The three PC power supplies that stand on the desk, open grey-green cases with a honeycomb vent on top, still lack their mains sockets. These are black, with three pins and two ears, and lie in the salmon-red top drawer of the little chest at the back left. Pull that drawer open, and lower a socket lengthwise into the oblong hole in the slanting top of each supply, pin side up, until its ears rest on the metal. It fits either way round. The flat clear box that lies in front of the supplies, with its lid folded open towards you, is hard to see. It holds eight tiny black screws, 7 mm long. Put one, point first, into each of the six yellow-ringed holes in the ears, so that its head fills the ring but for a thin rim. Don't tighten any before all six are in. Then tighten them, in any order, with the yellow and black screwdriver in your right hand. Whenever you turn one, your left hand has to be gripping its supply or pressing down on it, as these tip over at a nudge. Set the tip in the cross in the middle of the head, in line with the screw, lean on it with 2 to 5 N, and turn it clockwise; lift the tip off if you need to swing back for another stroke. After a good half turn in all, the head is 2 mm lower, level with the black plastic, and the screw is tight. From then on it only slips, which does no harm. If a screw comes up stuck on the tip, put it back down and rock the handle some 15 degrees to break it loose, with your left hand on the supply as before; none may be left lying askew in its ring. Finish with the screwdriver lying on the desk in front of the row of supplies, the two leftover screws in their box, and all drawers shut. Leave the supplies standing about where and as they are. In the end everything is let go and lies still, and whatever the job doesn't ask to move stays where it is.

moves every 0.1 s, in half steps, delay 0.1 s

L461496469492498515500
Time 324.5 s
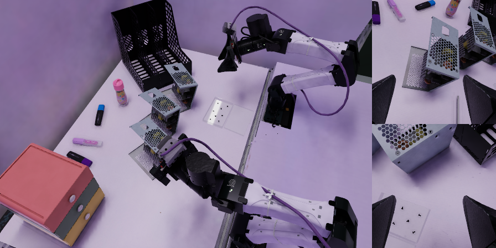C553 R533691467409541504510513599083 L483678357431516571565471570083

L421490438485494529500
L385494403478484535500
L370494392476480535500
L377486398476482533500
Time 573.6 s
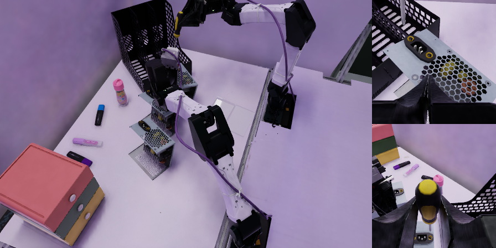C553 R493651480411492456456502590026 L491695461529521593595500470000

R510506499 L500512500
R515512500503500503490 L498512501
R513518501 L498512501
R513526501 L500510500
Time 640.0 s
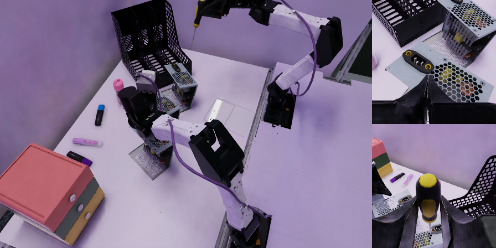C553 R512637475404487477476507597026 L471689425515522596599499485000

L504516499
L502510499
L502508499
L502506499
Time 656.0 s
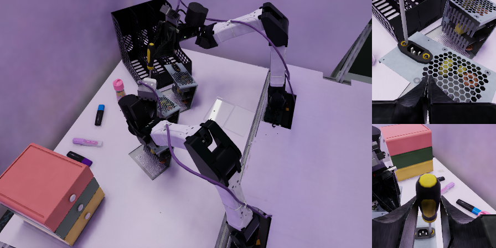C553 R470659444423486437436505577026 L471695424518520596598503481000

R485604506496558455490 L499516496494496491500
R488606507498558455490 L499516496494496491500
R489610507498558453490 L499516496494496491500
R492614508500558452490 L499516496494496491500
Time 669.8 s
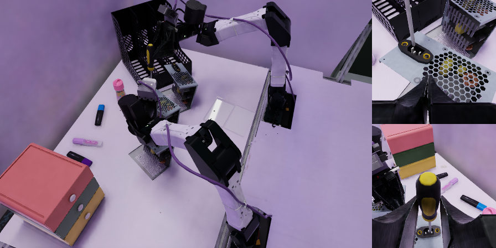C553 R469658443427490432431508572026 L471695424518520596598502482000

R511476501509488516490 L499502496494498493500
R508478498506496513490 L499502496494498493500
R504486501503498510490 L499502496494498493500
R502490501502500508490 L499502496494498493500
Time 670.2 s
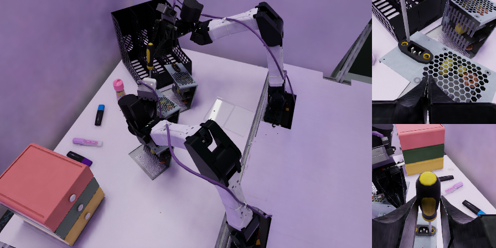C553 R470658443435489425425502566026 L471695424518520596598502482000

R502490501502500506490 L499502496494498493500
R501494502 L499502496494498493500
R501496502 L499502496494498493500
R501496504 L499502498494498493500
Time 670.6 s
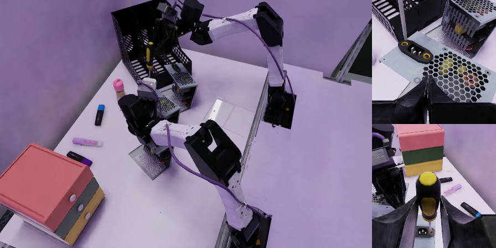C553 R470657443435488425425500566026 L471695424518520596598502482000

R501496502 L499502498494498493500
R501496502 L499502496494498493500
L499502496494498493500
L499502496494498493500
L499502498494498493500
L499502498494498493500
R498498501 L499502496494498493500
L499504496494498493500
L499502496494498493500
L499502496494498493500
L499504496494498493500
L499504498494498493500
L499504496494498493500
L499504496494498493500
L499504496494498493500
L499504496494498493500
R498500499 L499504496494498493500
R496500499 L499504496494498493500
R496500499 L499504496494498493500
R496498499 L499504496494498493500
R498496499 L499506496494498493500
R499494498 L499504496494498493500
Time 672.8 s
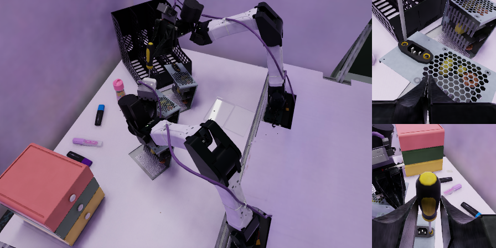C553 R470658443435488425424500566026 L471695424518520596598502482000

R499494498 L501504496494498493500
R499496498 L499504496494498493500
R499496498 L499504496494498493500
L499506496494498493500
L499506496494498493500
L499504496494498493500
R494512500499498498490 L499504496494498493500
R488528501498498494490 L499506496494498493500
R485558498495502483490 L499506496494498493500
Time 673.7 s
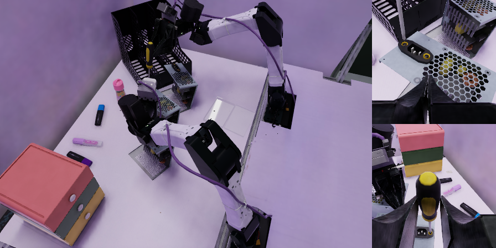C553 R469658443435488425424500566026 L471695424518520596598502482000

R486584495495504472490 L499504496494498493500
R490578494495514472490 L499504496494498493500
R490582494494524471490 L499506496494498493500
R493586498493538467490 L499506496494498493500
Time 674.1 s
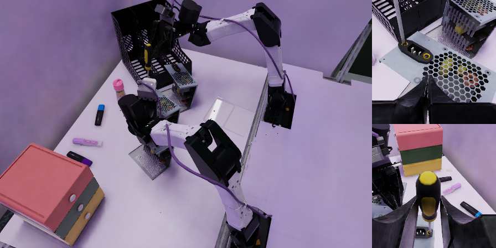C553 R468659443433488427426502567026 L471695424517520596598502482000

R497592503495548464490 L499506496494498493500
R498596507493554460490 L501506496494498493500
R500602508495556458490 L501506496494498493500
R503604510495556458490 L501504496494498493500
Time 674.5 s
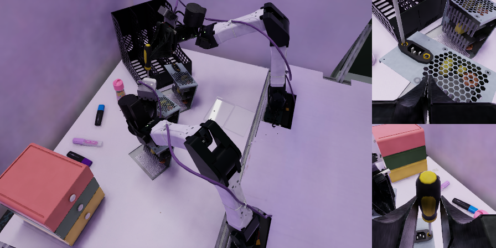C553 R467659443417488445444506583026 L471695424517520596598503482000

R505610511494556456490 L499504496494498493500
R507614512494556456490 L499504496494498493500
R510616514494556454490 L499504496494498493500
R514618513494556454490 L501504496494498493500
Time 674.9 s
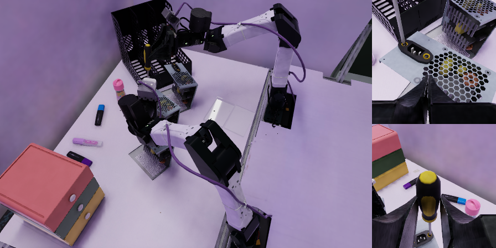C553 R467659443406491468467510594026 L471695424517520596598503482000

R516618512496556454490 L501504496494498493500
R516614512494554456490 L501504496494498493500
R516610512495554458490 L499504496494498493500
R516612514497552457490 L501504496494498493500
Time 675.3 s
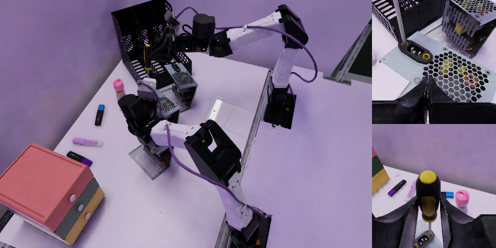C553 R467659443401494491490514599026 L471695424517520596598503482000

R518616512497552457490 L501504496494498493500
R518612512497552457490 L501502496494498493500
R518606512497552457490 L499504496494498493500
R515602508499550459490 L499502496494498493500
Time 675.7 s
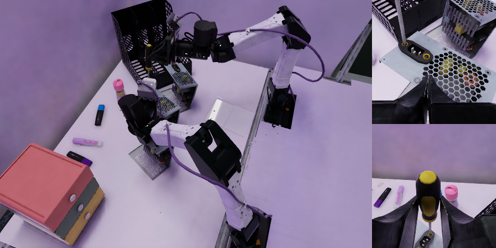C553 R468660444402497519518518597026 L471695424517520596598503482000

R512600507500550461490 L501502496494498493500
R511596501500540463490 L499502496494498493500
R508594498501534465490 L499502496494498493500
R508564498498520478490 L501502496494498493500
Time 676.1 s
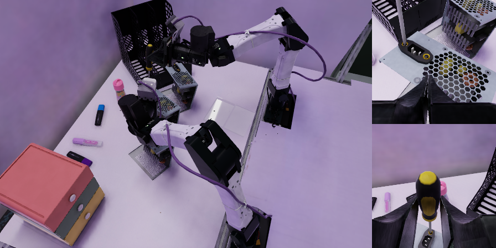C553 R469660444407501537537519591026 L471695424517520596598503482000

R508534498497510488490 L499502496494498493500
R515502500496502499490 L499502496494498493500
R519470503494500508490 L499502496494498493500
R528452503495500512490 L499502496494498493500
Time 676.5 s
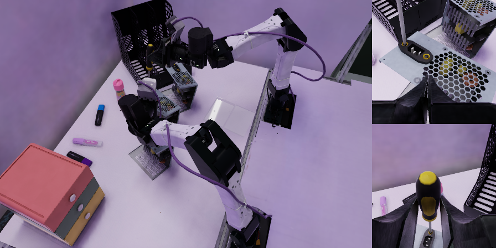C553 R469660444410502544543521588026 L471695424517520596598503482000

R538434504494498516490 L499500496494498493500
R536438505494498516490 L499500496494498493500
R528452505493498514490 L499500496494498493500
R519478501496500509490 L499500498494498493500
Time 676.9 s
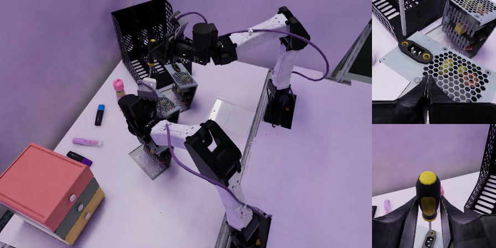C553 R472653445410498544542524587026 L471695424518520596598503482000

R510500499497500505490 L499500498494498493500
R500500500500500500490 L499500496494498493500
L499500496494498493500
L499500496494498493500
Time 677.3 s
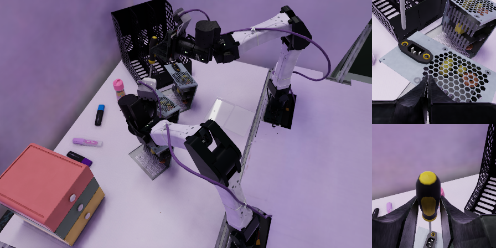C553 R473652445410498544542524587026 L471695424517520596598502482000

L499500498494498493500
L499500498495498495500
L499502496495498495500
L499502498495498495500
L499502496494498493500
L499502496494498493500
L499502496494498493500
L499502498494498493500
L499502496494498493500
R486490471507466502490 L499502496494498493500
R472480443515434502490 L499504496494498493500
R482476432522398513490 L499502498494498493500
R502470437527378524490 L499502496494498493500
R528476449526370528490 L499502496494498493500
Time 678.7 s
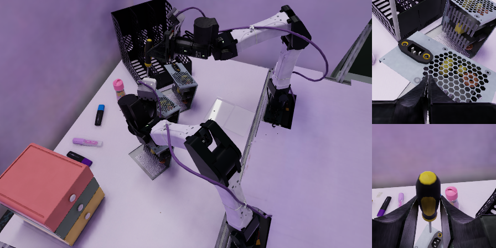C553 R468653441401496513512520597026 L471695424517520596598502482000

R547478450525366531490 L499504498494498493500
R552480447525364533490 L499504498494498493500
R559490449525362531490 L499504496494498493500
R539514467527370524490 L499504496494498493500
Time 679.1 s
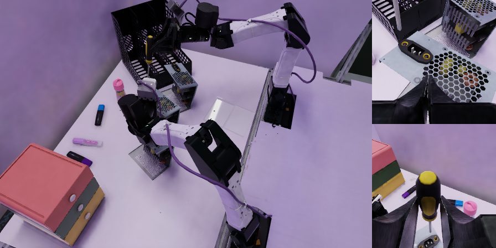C553 R471649442409485461459510591026 L471695424517520596598502482000

R521530486527380517490 L499504496494498493500
R507522496518424514490 L499504496494498493500
R506514498509464512490 L501504496494498493500
R514510490503486505490 L501504496494498493500
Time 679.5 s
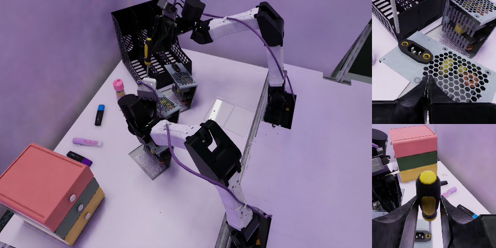C553 R469656445433486427426502567026 L471695424517520596598502482000

R509506487501494504490 L499504496494498493500
R506514490 L499504496494498493500
R504520491 L501504496494498493500
R502520493497498495490 L501504496494498493500
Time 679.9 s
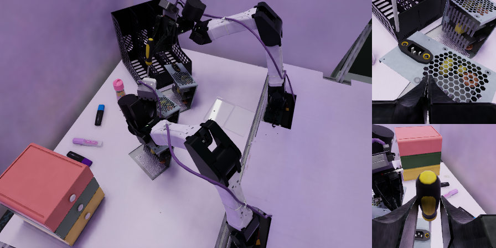C553 R470655445435484425425497566026 L471695424517520596598502482000

R502522493497498495490 L499504496494498493500
R502524493496500493490 L501506496494498493500
R500526494496500493490 L499504496494498493500
R500524494497500490490 L501506496494498493500
